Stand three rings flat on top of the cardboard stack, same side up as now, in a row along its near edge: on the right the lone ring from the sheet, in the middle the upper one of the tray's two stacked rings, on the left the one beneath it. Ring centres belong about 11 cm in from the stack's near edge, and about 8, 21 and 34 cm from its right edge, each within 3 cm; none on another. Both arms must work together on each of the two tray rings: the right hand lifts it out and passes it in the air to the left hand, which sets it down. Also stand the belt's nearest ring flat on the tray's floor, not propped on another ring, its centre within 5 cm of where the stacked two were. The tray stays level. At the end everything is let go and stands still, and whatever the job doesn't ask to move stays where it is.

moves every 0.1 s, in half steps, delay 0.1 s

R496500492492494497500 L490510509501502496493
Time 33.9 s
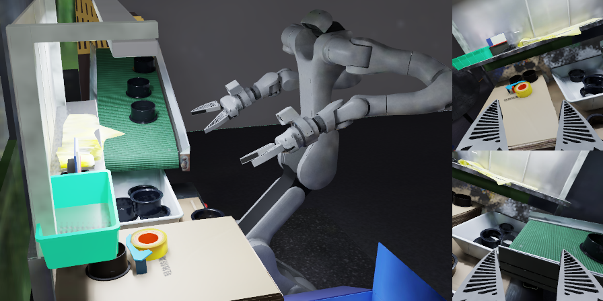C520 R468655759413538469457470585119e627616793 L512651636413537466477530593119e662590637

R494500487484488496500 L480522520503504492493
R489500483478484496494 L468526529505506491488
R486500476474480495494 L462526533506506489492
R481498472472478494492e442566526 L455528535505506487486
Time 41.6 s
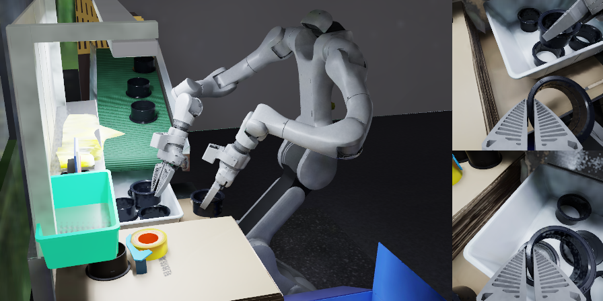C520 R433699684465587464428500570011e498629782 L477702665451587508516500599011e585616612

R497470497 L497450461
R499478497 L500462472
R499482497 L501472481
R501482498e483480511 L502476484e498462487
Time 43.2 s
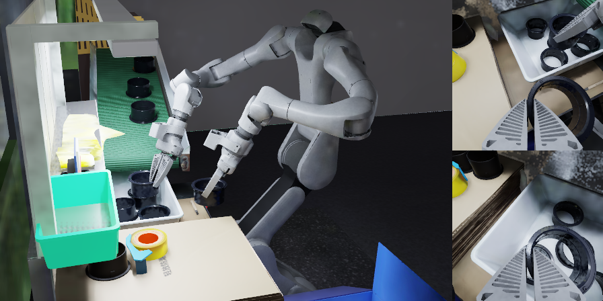C520 R432691684465586464428500570011e492621786 L479687655451587507516501599011e587596604

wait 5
R517490487500492500490 L500498472501504498490
R535482474500484500490 L498498442501508498490
R526486482500488500490 L499500444
R523486483500488500490 L503502446496504499490
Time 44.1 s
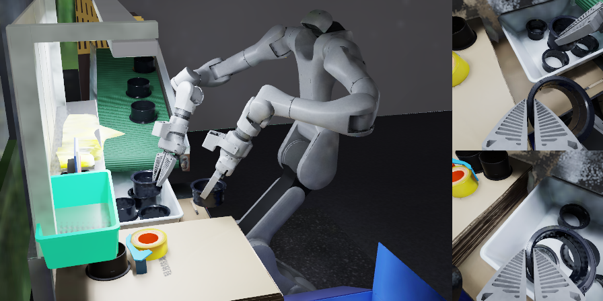C520 R435689681467586461425500566011e491620785 L478686650451587510520500598011e589593604

R534484476501482498490e484474496 L501502434499508497490
R539480469502478501490e481468495 L502502420499508497490
R513476481499488502490 L500500447
R518478481500488500490 L500498447498502499490
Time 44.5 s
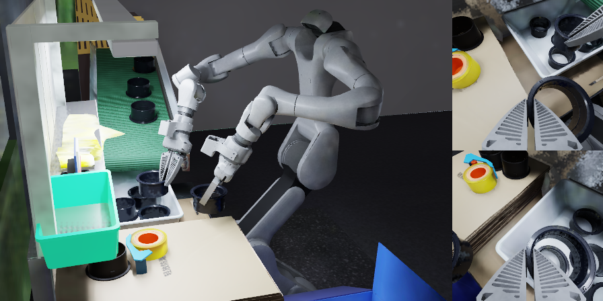C520 R442686676473587458417501556011e489617784 L478686639453587513525500597011e592588603

R532480477502482501490 L497498433500506500490
R536478471502480501490 L498498418498508499490e511490500
R523484478499486502490 L497496444e506500500
R525482477499484502490e484468496 L507510451501504496490
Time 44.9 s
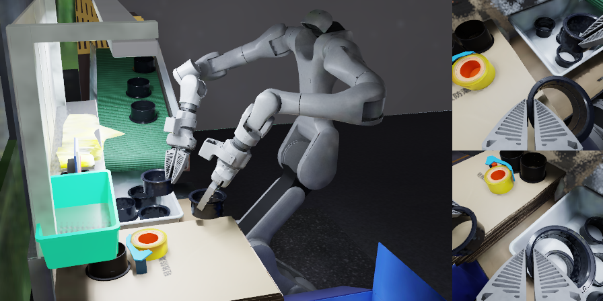C520 R449682671478587455412502547011e487613782 L477685626453587514530501595011e594585603

R540478472500478500490e480460491 L502508437501508496490
R528462465499480502490 L494496428
R534468466499478502490 L492510452499502502490
R545472463500474500490 L495532468
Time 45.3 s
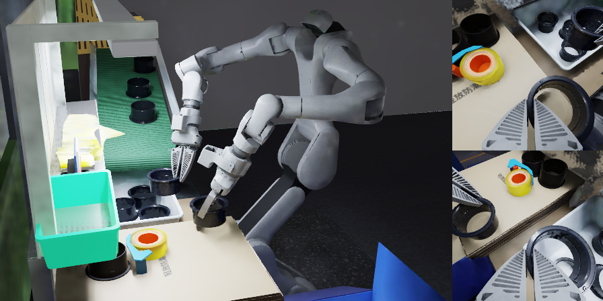C520 R457678665486587452406503533011e484608780 L478687616455588517534499594011e594584603

R527482478502484501490e485464488 L497526484e499528504
R517484483501488503490e486460493 L499516496e501528503
R516472474499486502490 L512530507
R509480482499490502490 L509520503501500498526
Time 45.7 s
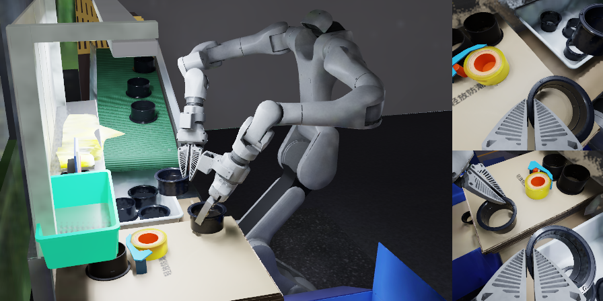C520 R465674660493587451402503521011e482602777 L476690613454587517535500594011e594587603

R499494497 L501506496500500500526
R494502504 L500502494498500499519
R494502504 L500502494
R494502504
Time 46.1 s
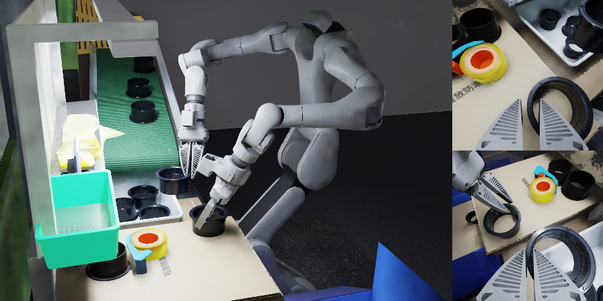C520 R466673658494587450402503518011e481600775 L477692613455587517535499594035e594588603

R494502504
R497502503
L501472498
L500442500
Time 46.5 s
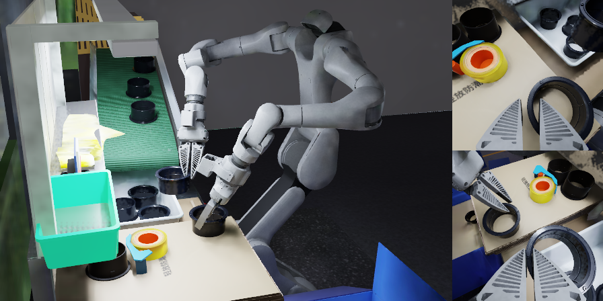C520 R466673658494587451402503518011e481600775 L477691613455588517535500594035e593588603

Re493482508 L490426511502504501500
Re493478508 L484430520502506501500e494498500
R496488492 L479432518501506503500e492502499
R503500497 L473454539501510503500
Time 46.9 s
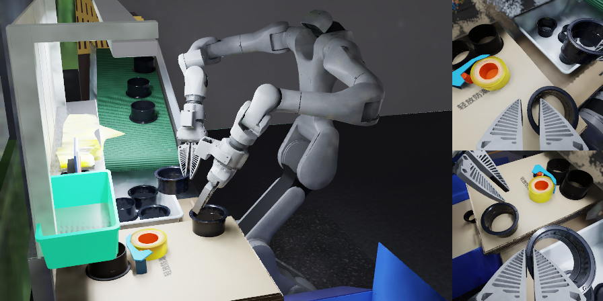C520 R465673658493587451402502518011e481598776 L475678614455588519537499593035e593585603

R504502499 L459460547501514504500
L453456553502516505500
Re493480508 L464466534502510505500
Re493478508 L462468533501510504500
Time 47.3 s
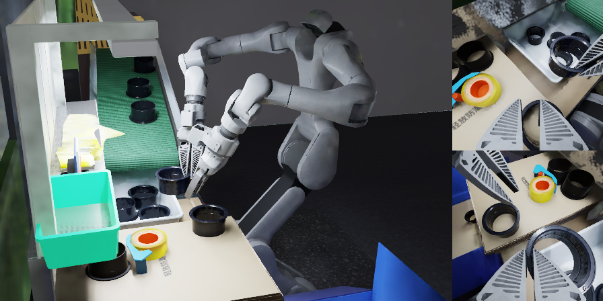C520 R466674659494587451402503518011e480598776 L469671623456587524545499589035e587586603

R495490496 L459474543501514503500
L449462552502516505500
R501504503 L462468533502510505500
L461476537502512505500
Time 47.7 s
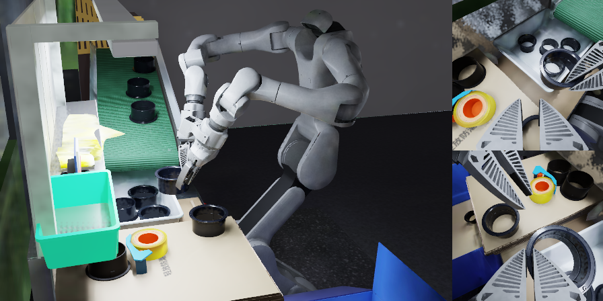C520 R465673658493587451402502518011e480596776 L462666631457586528553499585035e579586603

L455484547501514504500
L445478557502516507500
L462482539502512505500
Re496488505 L465486536501510503500
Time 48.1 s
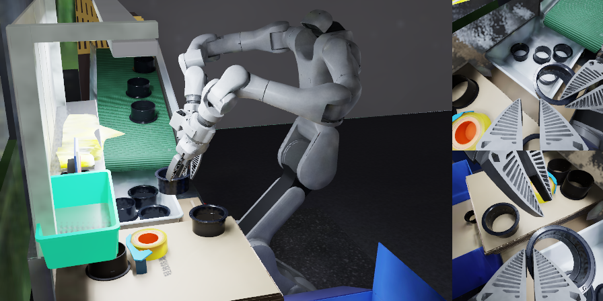C520 R465673658493587451402502518011e480595777 L454664640458584533561499579035e571587605

Re496486505 L462492539501510503500
R497494497 L461490543502512505500
L469494533501510504500
L480494520501506503500
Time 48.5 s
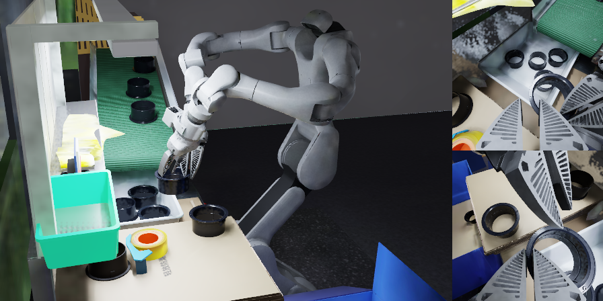C520 R465673658493587451402502518011e479594777 L448663647459583537566500575035e564587606

L483494517501504503500e483488505
L483498517499504502500e483488505
L482492515501504503500
L484494513
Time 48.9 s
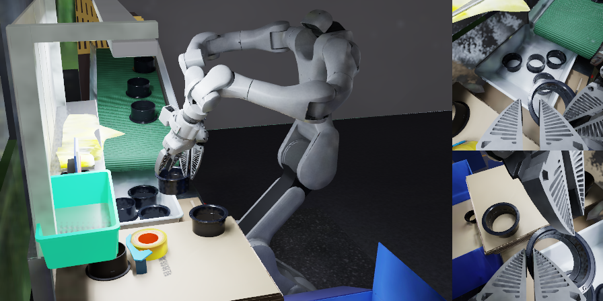C520 R465673658493587451402503518011e479594777 L445663651459583538569500573035e561586608

L490498509500504500500
L492498510
L490494509
L491498507501502503500
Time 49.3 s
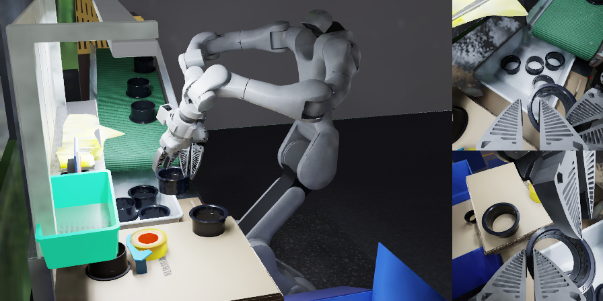C520 R465673658493587451402503518011e479593777 L443662653460583539570500571035e558585609

L492500505
L494502504
hold
hold
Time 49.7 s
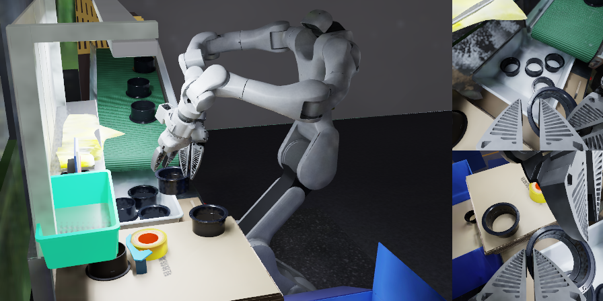C520 R465673658493587451402503518011e479593777 L442662654460582540571500571035e558586609

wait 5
L503522499
L503542499
L504550499
L504546499
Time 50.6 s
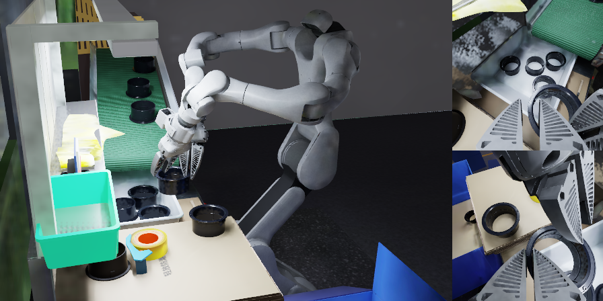C520 R465673658493587451402503518011e479593777 L441667654459582540571501571035e558588609

L502534501
L502524501
L502510501500502500465
L502504501500502500465
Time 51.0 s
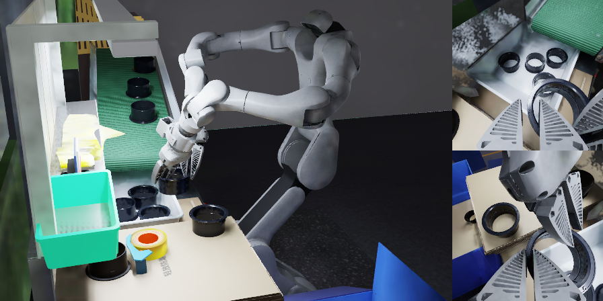C520 R465673658493587451402503518011e479593777 L442673654459582540571501571024e558590610

L500498500502500501487
L498498499500500500490
L501498498500500500490
L501498498500500500490
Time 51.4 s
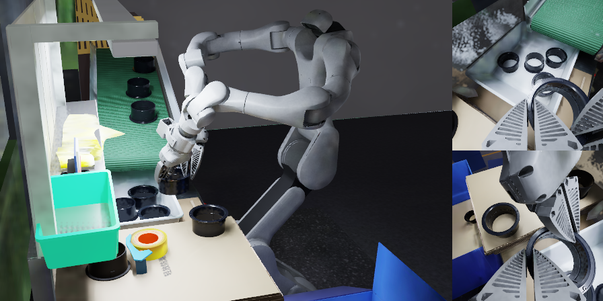C520 R465673658493587451402502518011e479593777 L442674654460582541571500570011e558591610

R500498500500500500526
R500500500500500500526
R500500500500500500519
hold
hold
